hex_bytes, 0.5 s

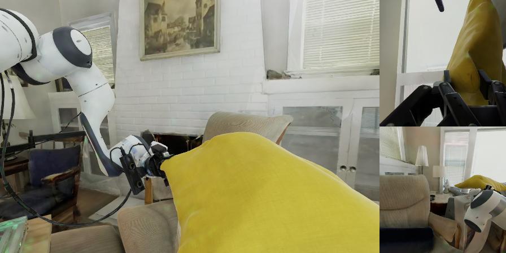R -49 187 541, 49 -31 -81, 36 92 -14, 40. Camera 532, 0 14 99, 100 1 0

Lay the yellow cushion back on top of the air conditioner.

81E8BC7D17FA80080AFFE
